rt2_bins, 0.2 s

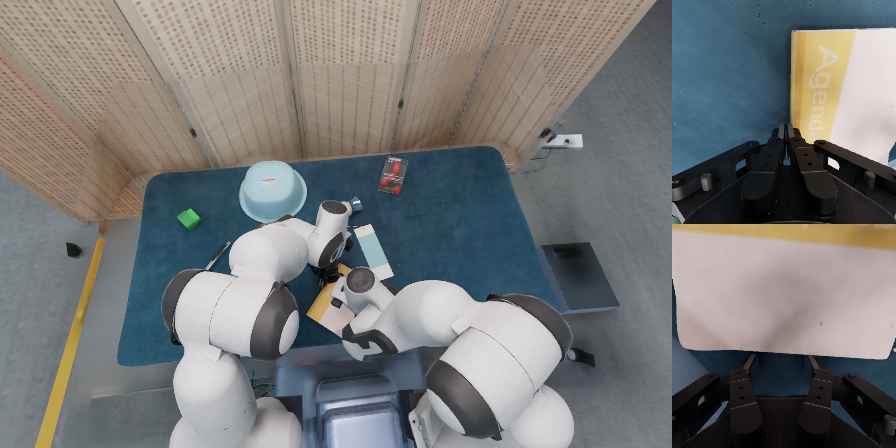R 293 -53 18, -6 -10 -99, 86 -51 0, 48. L 403 74 29, -34 13 -93, -57 -82 10, 1. Camera 76 56 1165, 42 -3 -91, -5 -100 1

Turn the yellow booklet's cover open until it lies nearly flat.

0 128 127 130 128 127 128 111 129 129 130 128 128 128 254
